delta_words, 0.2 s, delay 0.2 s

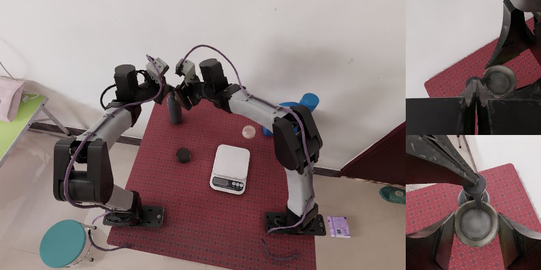R -81 685 558, -80 43 41, 46 1 89, 55. L -118 643 566, 64 27 72, 73 7 -68, 0. Camera 864, 0 87 49, 100 0 0

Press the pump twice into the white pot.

R close 14 L left 1 up 24 tipnear 6 ccw 1 tipleft 1
